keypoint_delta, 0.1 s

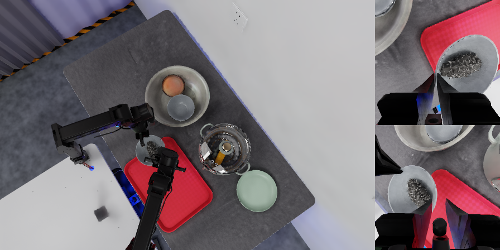R -105 1084 95, -7 88 46, 94 21 -27, 22. L -197 1124 200, 25 94 -24, 21 -29 -93, 4. Camera 1300, -1 98 22, 100 1 0

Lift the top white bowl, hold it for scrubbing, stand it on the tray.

R500504501503501496494499499 L501495499509496495512495486
